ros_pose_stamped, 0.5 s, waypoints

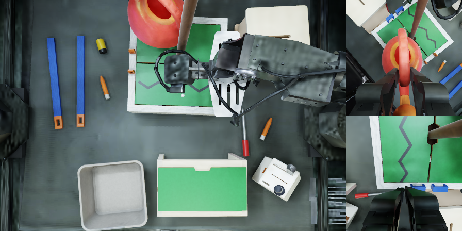R 84 -110 164, 0 0 -100, 100 -2 0, 0. L 234 44 276, -21 -27 -94, -77 64 -1, 16. Camera -2 3 701, 3 -3 -100, 0 -100 3
right_pose: {position: {x: 0.0842, y: -0.1103, z: 0.1640}, orientation: {x: 0.713, y: 0.701, z: 0.000, w: 0.002}}
right_gripper: {position: 0.0000}
left_pose: {position: {x: 0.2343, y: 0.0440, z: 0.2760}, orientation: {x: 0.417, y: -0.892, z: 0.081, w: 0.155}}
left_gripper: {position: 0.0160}

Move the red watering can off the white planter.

right_pose: {position: {x: 0.0842, y: -0.1104, z: 0.1638}, orientation: {x: 0.713, y: 0.701, z: 0.001, w: 0.002}}
left_pose: {position: {x: 0.2625, y: 0.1131, z: 0.2785}, orientation: {x: 0.468, y: -0.866, z: 0.088, w: 0.150}}
left_gripper: {position: 0.0000}
